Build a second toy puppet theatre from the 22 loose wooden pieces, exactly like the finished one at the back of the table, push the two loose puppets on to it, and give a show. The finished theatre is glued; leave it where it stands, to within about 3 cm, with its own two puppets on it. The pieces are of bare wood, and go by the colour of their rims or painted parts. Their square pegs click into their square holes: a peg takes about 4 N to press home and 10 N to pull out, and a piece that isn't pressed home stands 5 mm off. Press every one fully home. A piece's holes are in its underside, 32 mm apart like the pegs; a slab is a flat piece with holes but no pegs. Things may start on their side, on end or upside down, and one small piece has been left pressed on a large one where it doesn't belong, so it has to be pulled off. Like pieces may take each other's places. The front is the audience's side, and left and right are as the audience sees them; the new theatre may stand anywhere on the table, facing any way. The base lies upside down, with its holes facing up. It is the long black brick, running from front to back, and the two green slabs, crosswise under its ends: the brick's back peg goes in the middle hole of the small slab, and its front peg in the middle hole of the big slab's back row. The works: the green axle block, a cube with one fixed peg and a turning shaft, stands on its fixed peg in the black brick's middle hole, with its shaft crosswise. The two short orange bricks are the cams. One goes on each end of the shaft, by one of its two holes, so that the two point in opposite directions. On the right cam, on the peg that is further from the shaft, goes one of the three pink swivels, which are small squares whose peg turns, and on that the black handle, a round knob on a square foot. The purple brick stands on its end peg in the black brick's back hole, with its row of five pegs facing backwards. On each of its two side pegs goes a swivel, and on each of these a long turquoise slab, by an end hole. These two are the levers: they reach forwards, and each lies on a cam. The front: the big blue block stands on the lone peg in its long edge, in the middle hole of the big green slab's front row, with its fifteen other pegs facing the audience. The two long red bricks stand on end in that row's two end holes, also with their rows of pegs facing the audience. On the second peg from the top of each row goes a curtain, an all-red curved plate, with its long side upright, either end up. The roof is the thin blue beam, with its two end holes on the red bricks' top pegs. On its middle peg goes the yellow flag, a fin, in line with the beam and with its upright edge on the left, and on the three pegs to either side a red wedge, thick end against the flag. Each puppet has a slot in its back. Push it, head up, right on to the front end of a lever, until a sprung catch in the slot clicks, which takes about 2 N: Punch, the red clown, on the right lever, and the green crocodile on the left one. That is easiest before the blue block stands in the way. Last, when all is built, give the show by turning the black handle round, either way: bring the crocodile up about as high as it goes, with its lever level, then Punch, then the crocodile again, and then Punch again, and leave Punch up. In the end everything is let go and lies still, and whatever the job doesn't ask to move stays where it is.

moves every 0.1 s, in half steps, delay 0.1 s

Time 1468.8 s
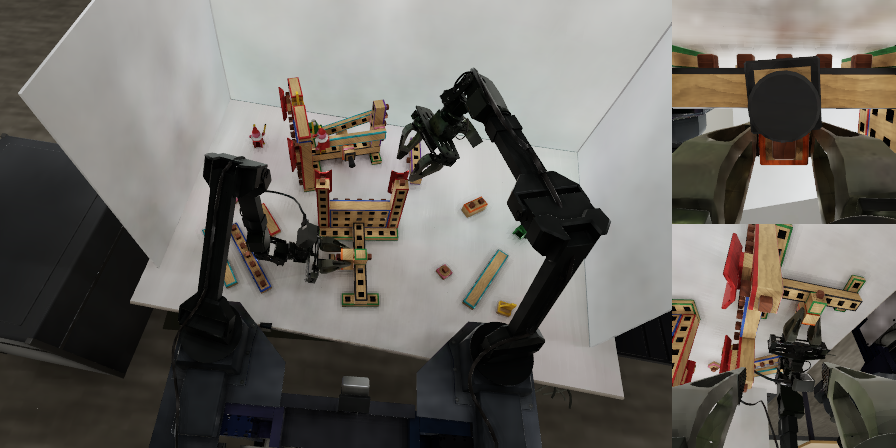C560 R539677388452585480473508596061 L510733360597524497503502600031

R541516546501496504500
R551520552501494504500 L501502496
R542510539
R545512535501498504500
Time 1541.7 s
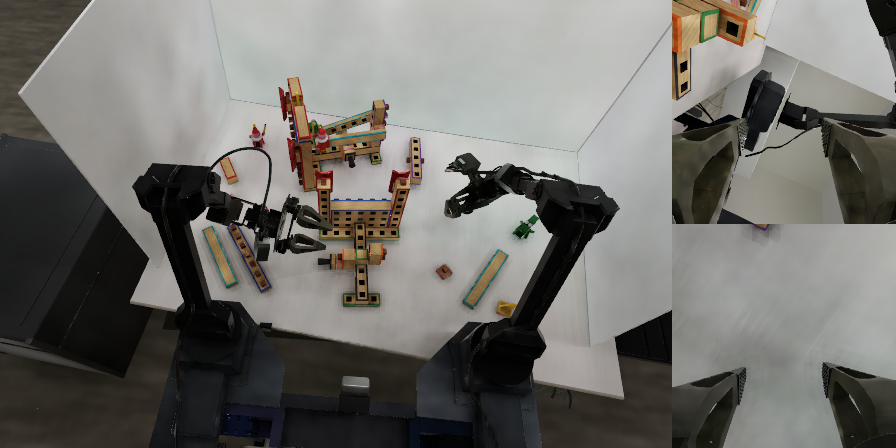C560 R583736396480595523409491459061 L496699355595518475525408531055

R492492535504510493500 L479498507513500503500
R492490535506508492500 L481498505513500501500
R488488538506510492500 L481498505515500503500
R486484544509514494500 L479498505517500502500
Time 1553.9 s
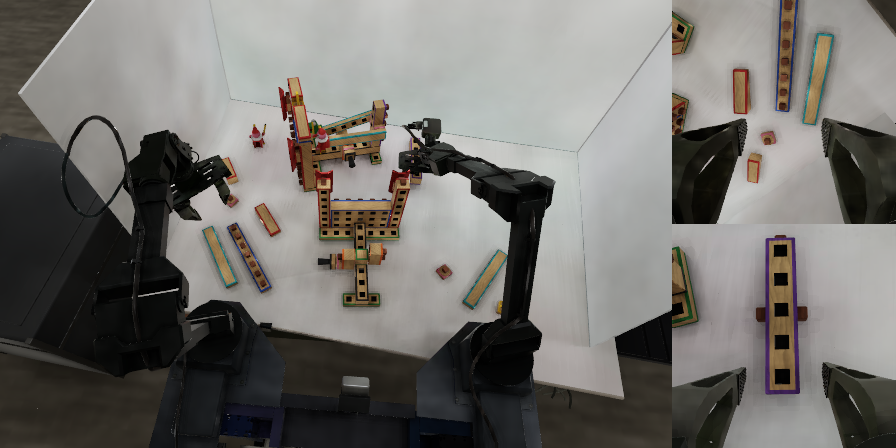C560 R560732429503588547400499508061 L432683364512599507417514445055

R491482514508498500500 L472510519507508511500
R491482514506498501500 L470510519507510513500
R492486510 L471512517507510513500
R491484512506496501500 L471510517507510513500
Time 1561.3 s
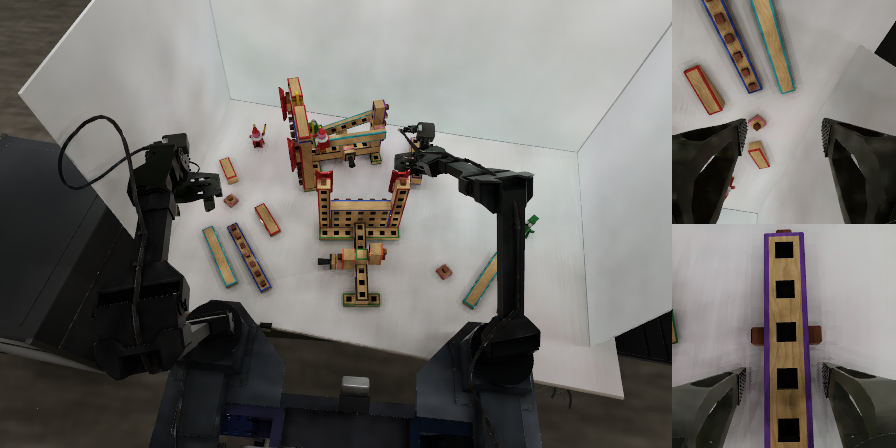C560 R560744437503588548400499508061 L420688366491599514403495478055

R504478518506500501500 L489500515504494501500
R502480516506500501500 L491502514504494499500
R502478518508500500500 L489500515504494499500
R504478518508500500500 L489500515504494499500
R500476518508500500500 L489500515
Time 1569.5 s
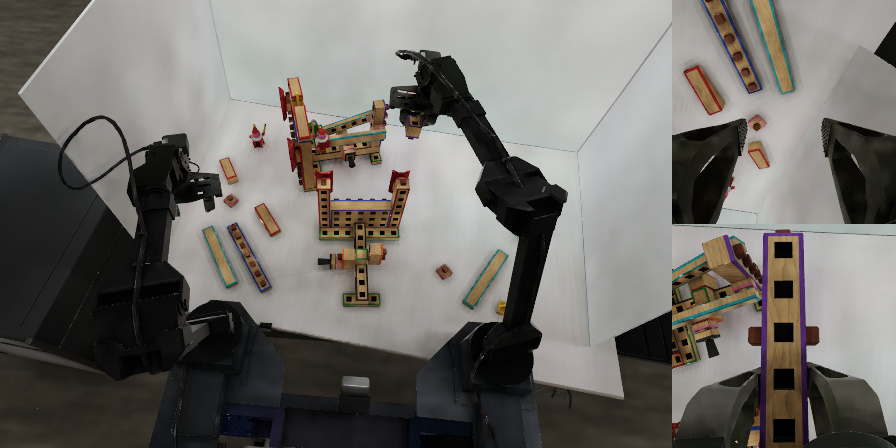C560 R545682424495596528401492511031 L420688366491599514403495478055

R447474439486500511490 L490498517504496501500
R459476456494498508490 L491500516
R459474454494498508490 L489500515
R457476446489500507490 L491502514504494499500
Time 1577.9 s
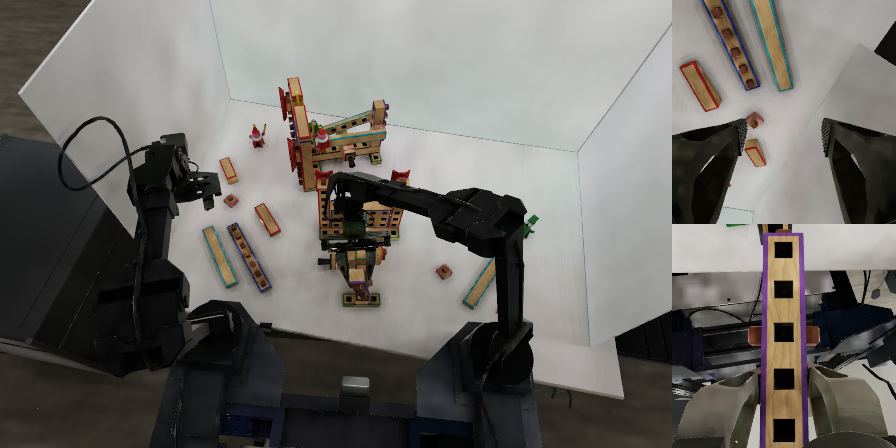C560 R512705328510562422401517501031 L419689367491599514403495476055

R503516503 L497496507
R502516501 L496496507
R503514503 L496496507
R504514501 L495498505
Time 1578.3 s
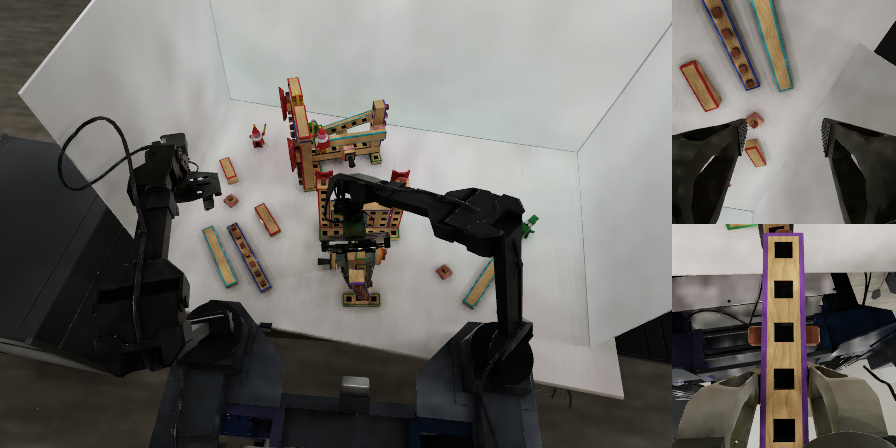C560 R512706328510562422401517501031 L419689367491599514403495476055

R505516503 L496496507
R503514503 L497496507
R503516503 L496496507
R503514503 L497496507
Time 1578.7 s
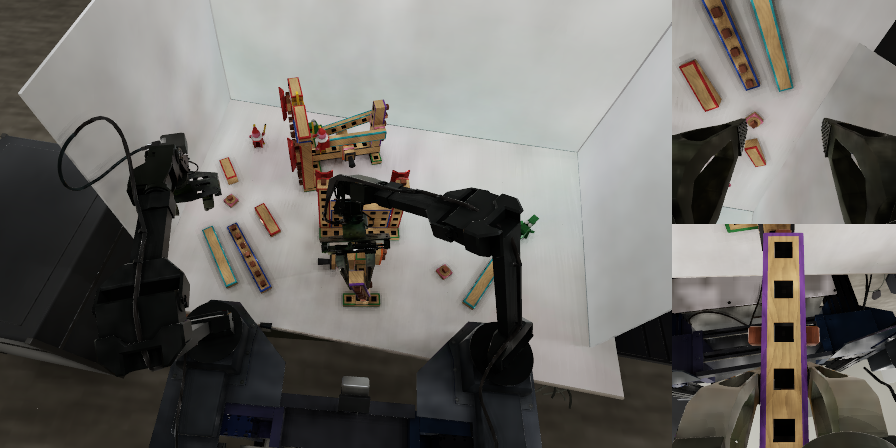C560 R512707328510562422401517501031 L419689367491599514403495476055

R504514501 L497496505
R506516501 L497496507
R505516503 L497496505
R500500500500500500490 L497496505
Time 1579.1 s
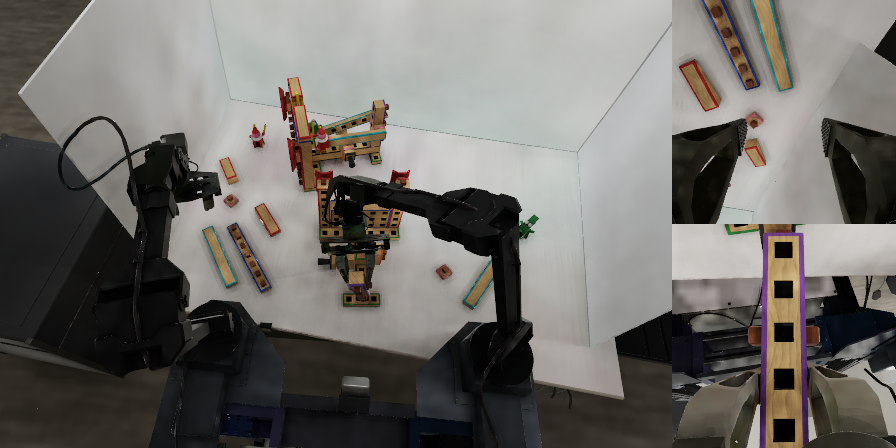C560 R512708328510562422401516501031 L419689367491599514403495476055

L497496505
L497496507
L497494507
L499498504
R501508504498500499490 L499498502
R501512506 L499498502
R496510499 L497498503
R490512492496498501490
R488510491 L496498501
R486508485
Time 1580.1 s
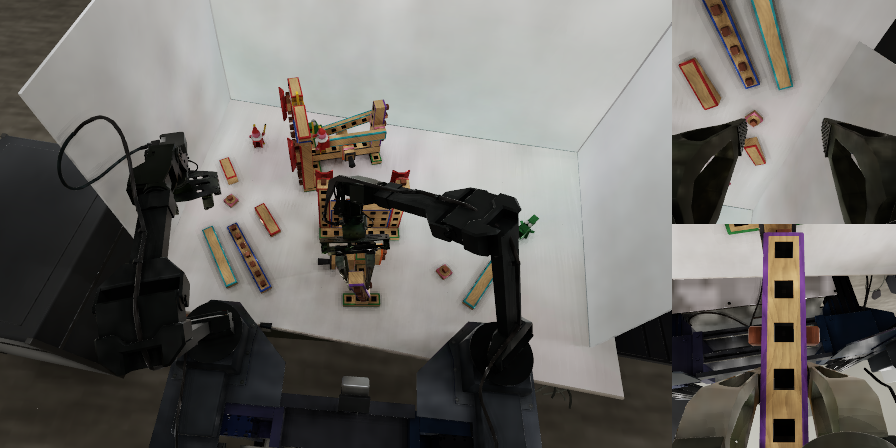C560 R511708328510562422401516501031 L419689368491598515403495476055

R484508485
R484508485497498503490
R487506489
R485504487
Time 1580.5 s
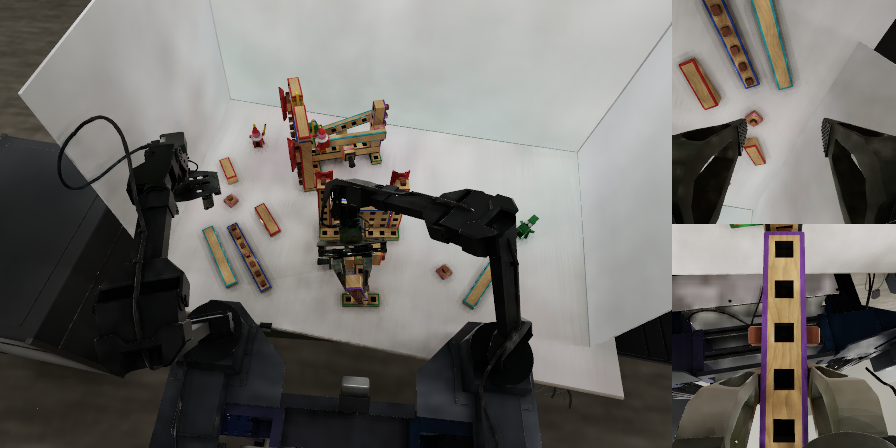C560 R510708326510562422401516500031 L419689368491598515403495476055

R489504490493498504490
R498504499491500506490 L501498504
R503502503488500509490
R506504507486500511490
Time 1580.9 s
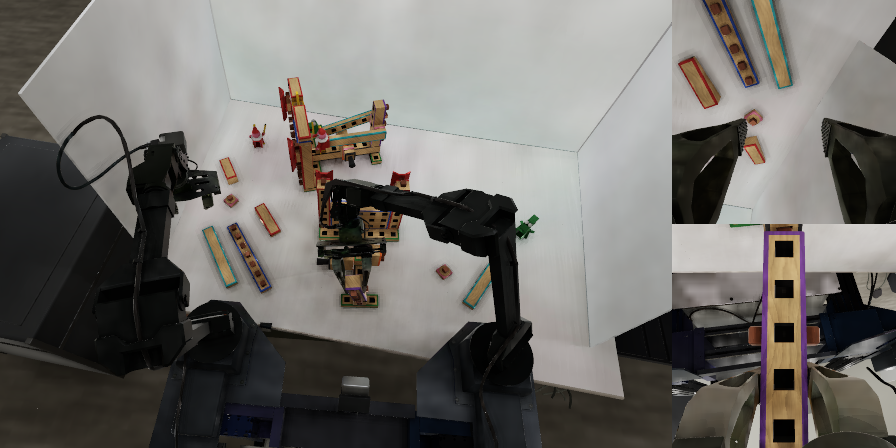C560 R510708326509560421401515499031 L419688368491598515403495475055

R511504510484500512490
R511506512486502511490
R509506514486502511490
R512506516486502511490
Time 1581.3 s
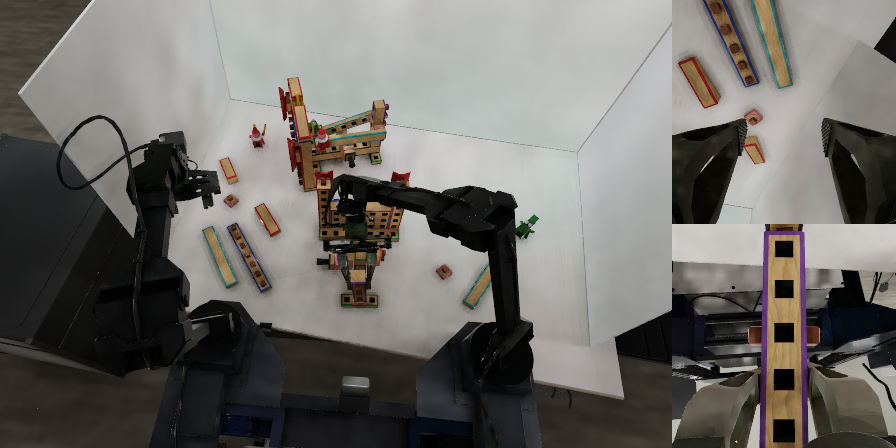C560 R512707328505555417400508499031 L419688368491598515403495475055

R512510518488502509490
R516512517489502507490
R515514519491502506490
R519514520493502506490
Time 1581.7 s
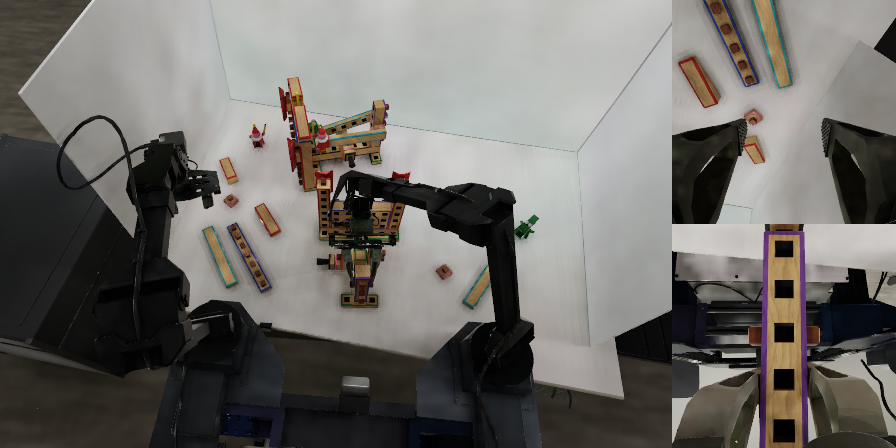C560 R514707330501550413400501499031 L419688368491598515403495475055

R514518517
R511522514
R513528511499502496490
R513530511501502494490
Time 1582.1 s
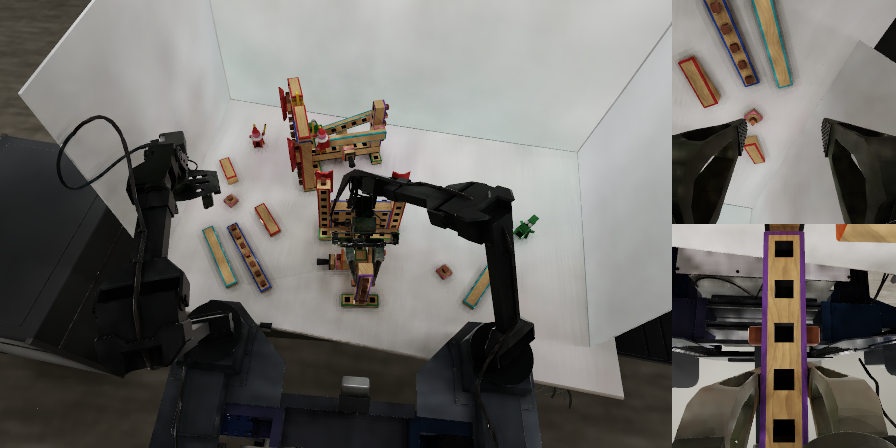C560 R515708331500547412400498499031 L419688368491598515403495475055

R513534511503502493490
R514536509503500493490
R515536511503500493490
R513532511504500493490
R513534511504500493490
R515534511503500493490
R512526507503500493490
R510518508503500495490
R508514508501500496490
R508510506499500496490
R508510506
R506510507
R508510506
R508510508
R506510509
R508512506
R508512508
R508510506
R508512508
R508510506
R506510507
R508512506
R508510508
R508512508
R508510508
R508512506
R508512508
R506512507
R506510507
R506512507
R506510507
R509512510
R508510508
R508512508
R506510509
R505516505
R506522501
R508528500501500494490
R510536500502500491490
R512540499502500491490
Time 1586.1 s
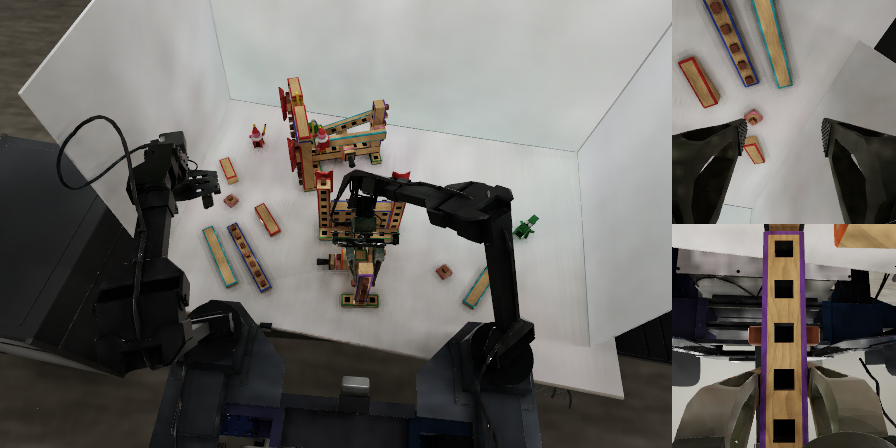C560 R515708331499547412400498500031 L419688368491598515403495475055

R513542501502498491490
R511540502502498491490
R511540504503498493490
R513540501502498491490
R512540499502498491490
R510532500503498493490
R508522498501500496490
R504514499500498498490
R504506499
R502506500
R503508497
R504508499
R501508498
R504508499
R504510501
R504508499
R504508499
R503510497
R502508500
R503508497
R504508499
R504508499
R503508497
R502508500
R504508499
R502508500
R502506500
R502506501
R502508500
R504508499
R502506500
R504508499
R502508500
R502508500
R506514499
R506522499501500496490
R508528500
R510534498501498494490
R510538500503498493490
R510542500502498491490
R510540506503498493490
R509538510501496494490
R511538512499494494490
R509538510499494494490
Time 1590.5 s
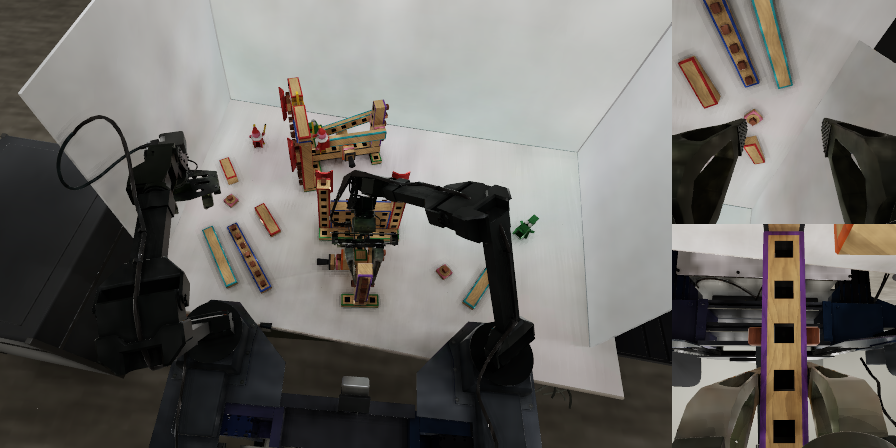C560 R515709332500546411400499500031 L419688368491598515403495475055

R505532505503498493490
R504532501506502492490
R501530498508506490490
R499532496510508489490
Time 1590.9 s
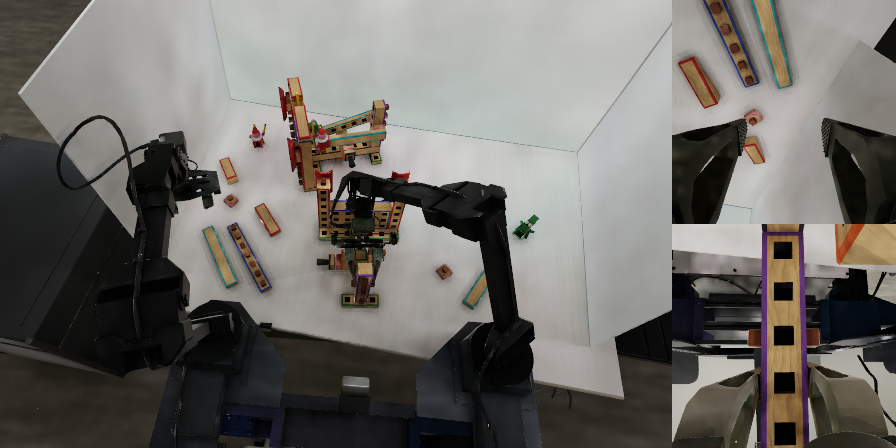C560 R515709332501545411400500499032 L419688368491598515403495475055

R503530495511502493490
R509530494509498496490
R511530495510496498490
R513530493510494498490
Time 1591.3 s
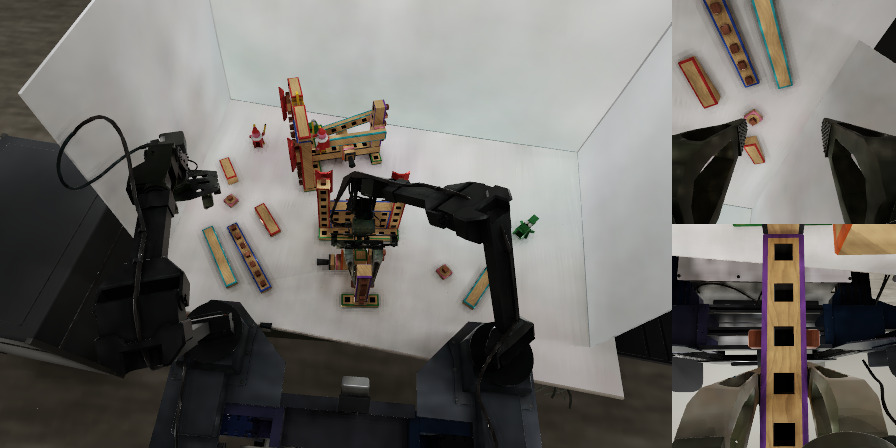C560 R514709331499548413400500501031 L419688368491598515403495475055

R515530501506498499490
R517534504500498498490
R518532506496500499490
R516532509496500501490
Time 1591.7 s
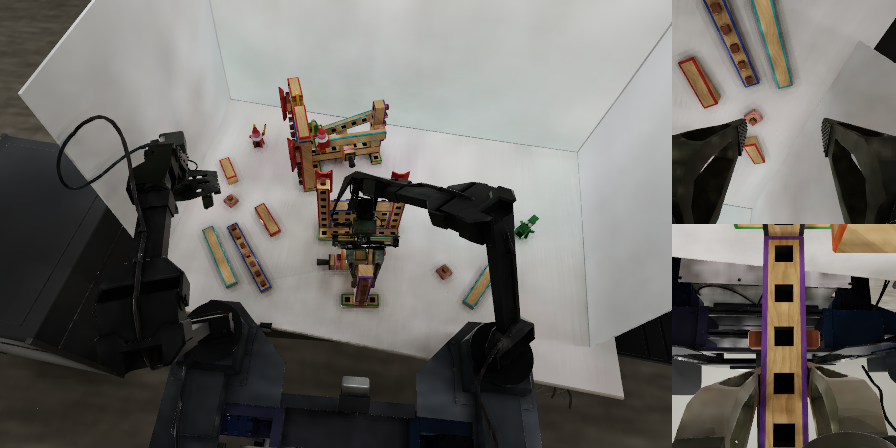C560 R515710331499550413400498500031 L419688368491598515403495475055

R509532504497498495490
R500532502499498488490
R498518500500498490490
R500508498501496496490
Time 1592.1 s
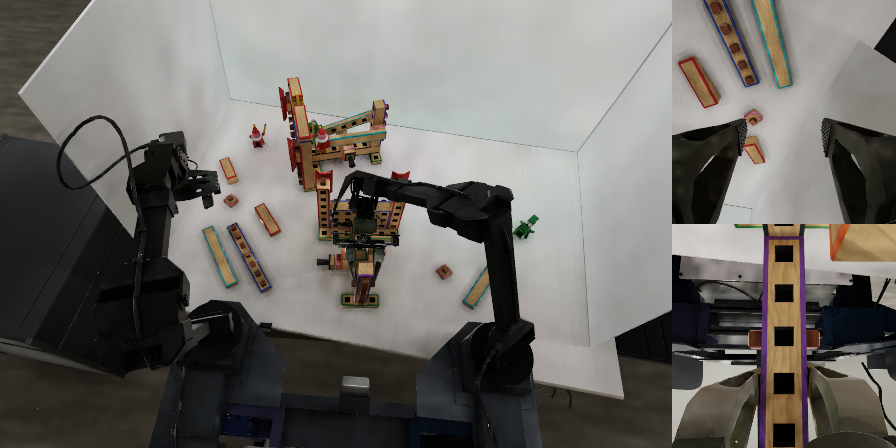C560 R515710332499548412400499501031 L419688368491598515403495475055

R500498498500498500490
R497492497498498500490
R496492499
R496494499
R498494499
R498494499
R498494499
R498494499
R498494499
R496496499
R496494499
R498494499
R496494499
R496494499
R496494499
R498494499
R496496499
R496496499
R498494499
R498494499
R497496497
R498494499
R498494499
R497494497
R496494499
R496496499
R496496501
R494496499500500502524 L501498512498506500506
R496498499498500500524 L501498522494512501506
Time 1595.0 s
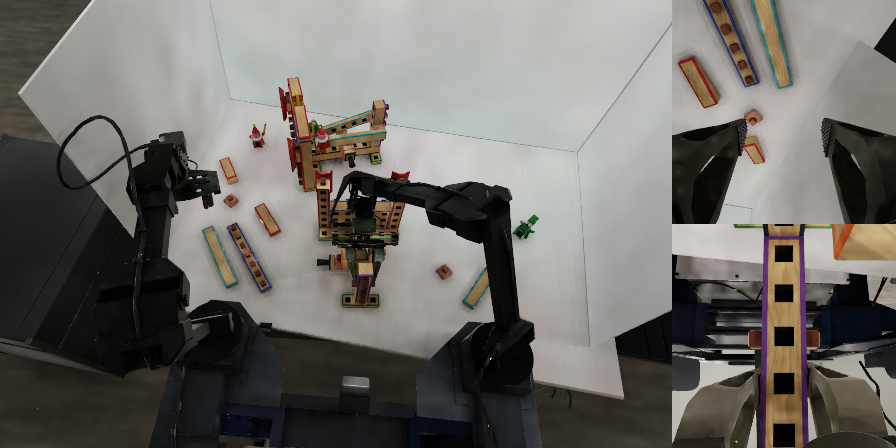C560 R515709332500548412400499499033 L419689368491598515403495475056

R498498499500500500520 L502496534495516503500
L502500536495516503500
R499500506 L501500539494516501500
R499500506 L498502537494516501500
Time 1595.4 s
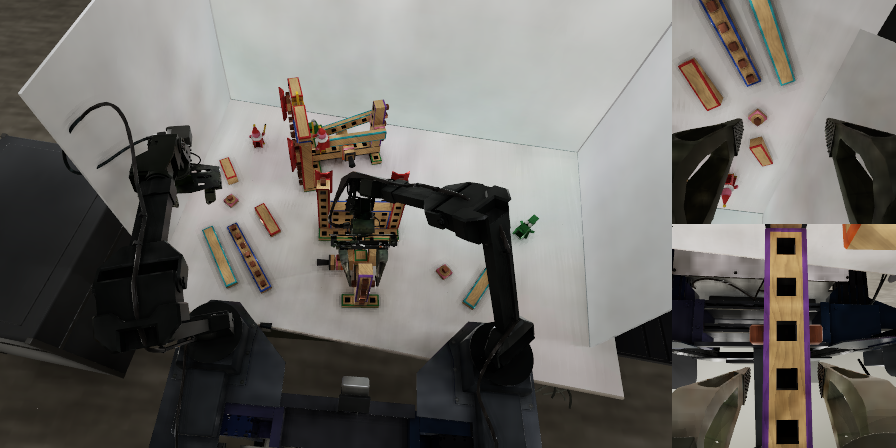C560 R514709331501547412400499498053 L419689373491599512402493484061

R499500506 L498504537495516503500
R499502506 L500502535495516503500
R502498516 L502504534495516503500
R501494522 L500506535494516501500
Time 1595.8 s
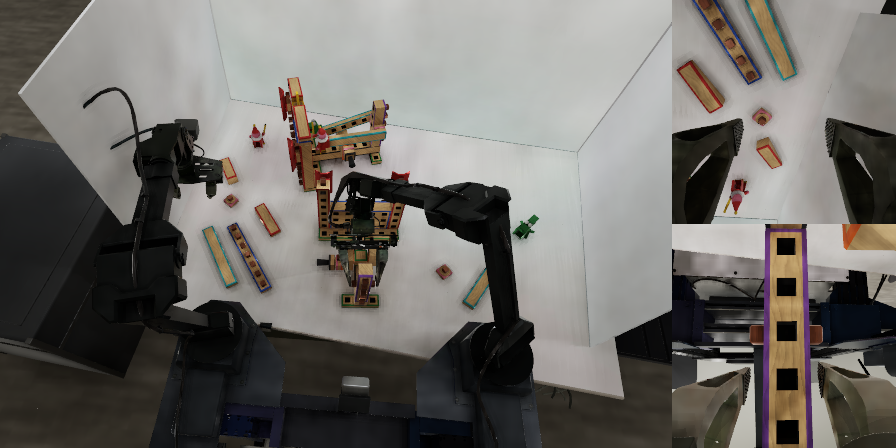C560 R514709331501547412400499498053 L419690378490599508401491493061

R504494528 L502506534494516501500
R505494530500504500500 L502508534494514501500
R507498531 L502506536495516503500
R506500527 L503504532496514501500
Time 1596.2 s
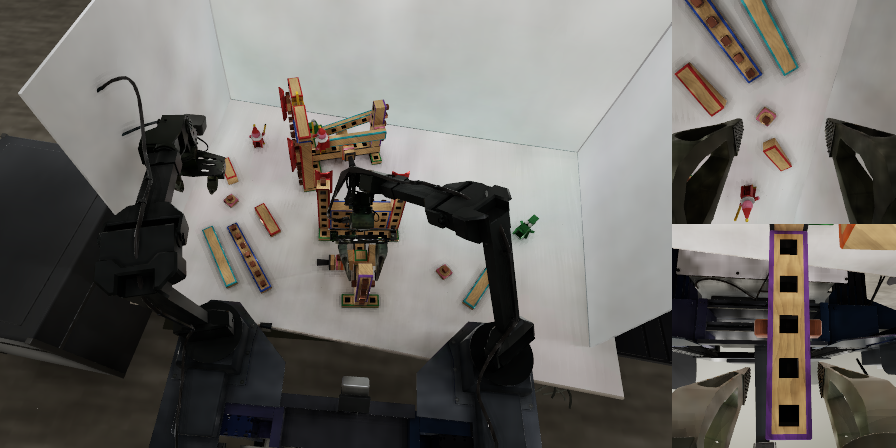C560 R514707334501548412400499498053 L418693384490599505401490502061

R506494527 L502506528496512501500
R504486528500506500500 L503508530496512501500
R502480528502506501500 L506510534494514501500
R502480528503506503500 L506510534495516503500
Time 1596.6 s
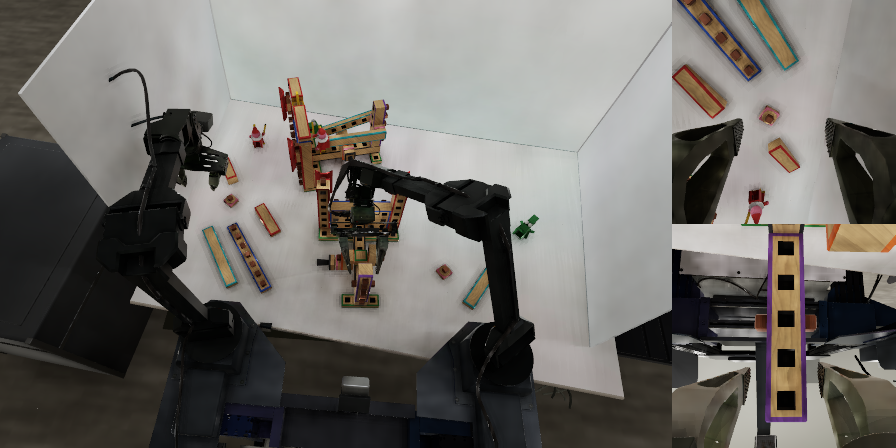C560 R514705337501548412400499498053 L419695388490599501401490510061

R500476527503504503500 L506512534497516503500
R500474527503504503500 L503510532496514501500
R501470522505506505500 L503508532496514501500
R503466520505506505500 L505512532496514501500
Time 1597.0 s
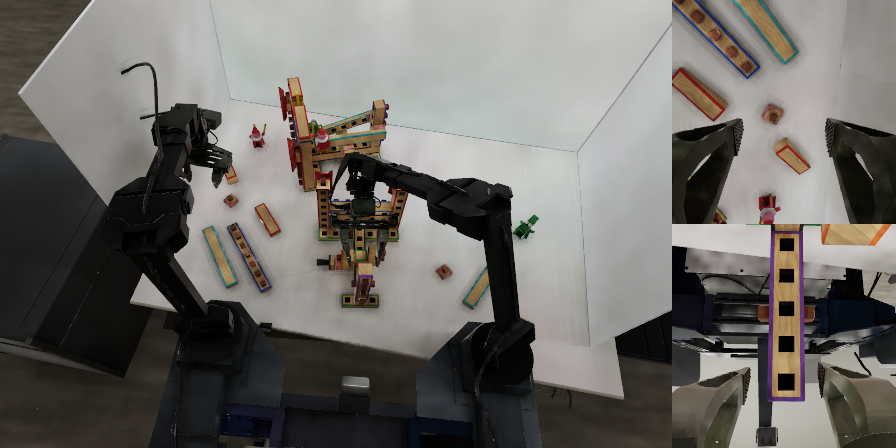C560 R514701340500548412400498499053 L419698393489599498402489519061

R502462518506506507500 L507514531496514501500
R502462518508506506500 L507512531496514501500
R502462518508508506500 L505512532496514501500
R503462520507508504500 L505512530496514501500
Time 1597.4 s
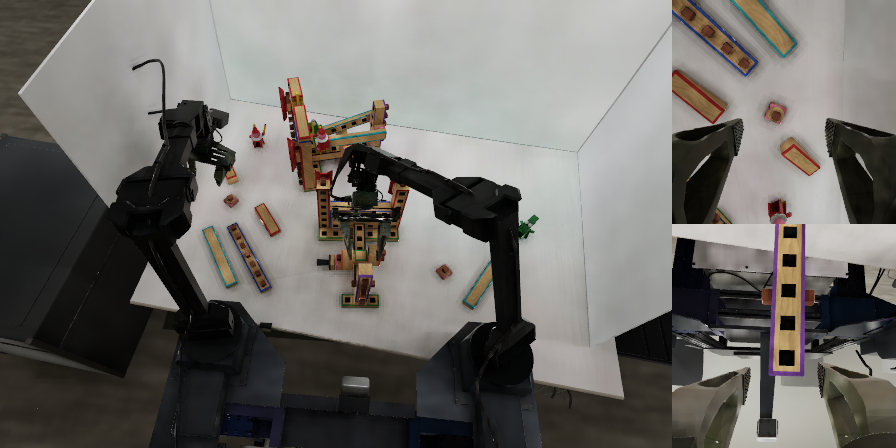C560 R514696341498550413400496500053 L420702398488599495404490527061

R504472516505506505500 L505506521498510500500
R506472515505506505500 L505504521500510500500
R508470515506506507500 L505506523498512500500
R510464516508506506500 L505514523496512501500
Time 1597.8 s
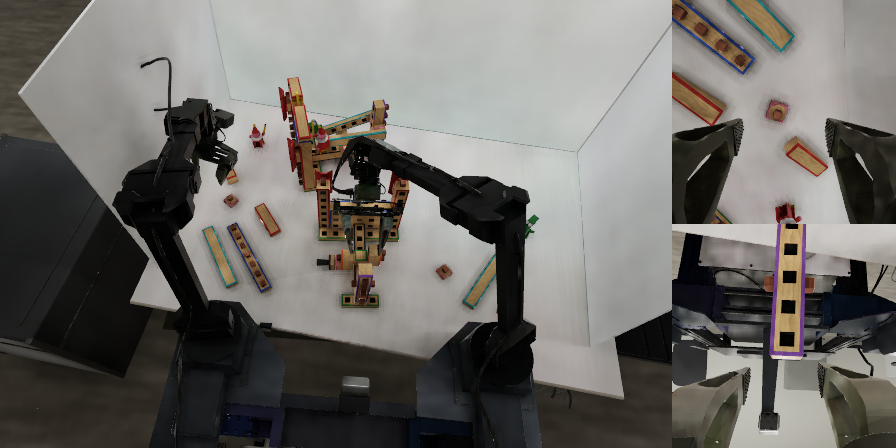C560 R515692342495552414400494502053 L420705401487599493406491533061

R510462518510508506500 L508514525498512500500
R510460516510508506500 L508514525498512500500
R510462516510508506500 L508512525498512500500
R510464518508508506500 L506512527498512500500
